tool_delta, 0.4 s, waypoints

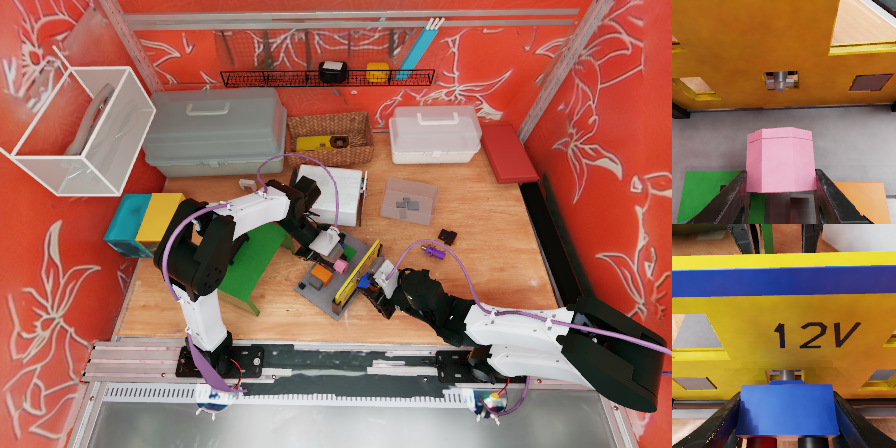R 60 779 293, -71 47 52, 60 0 80, 43. L -18 775 348, 63 68 -38, -58 8 -81, 32. Camera 845, -2 86 51, 100 2 0

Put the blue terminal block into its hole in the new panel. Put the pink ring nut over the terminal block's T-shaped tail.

R501498501501500500457 L500500500500500500468
